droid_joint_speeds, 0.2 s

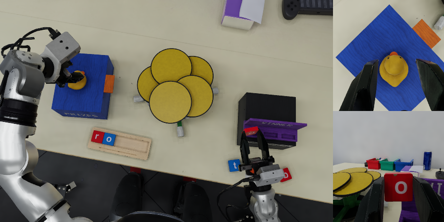R joints 14 -55 19 -19 42 -37 -6, 275 -181 160, 91 32 24, 34 -94 -2, 31. L joints -92 70 -72 38 -38 51 -67, 368 268 156, 35 -29 -89, -63 -78 0, 44. Camera 134 -1 846, 24 4 -97, 16 -99 0

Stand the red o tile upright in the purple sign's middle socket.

[0.03, 0.45, -0.12, 0.50, -0.34, -0.42, -0.23, 0.76, 0.00, 0.00, 0.00, 0.00, 0.00, 0.00, 0.00, 0.47]
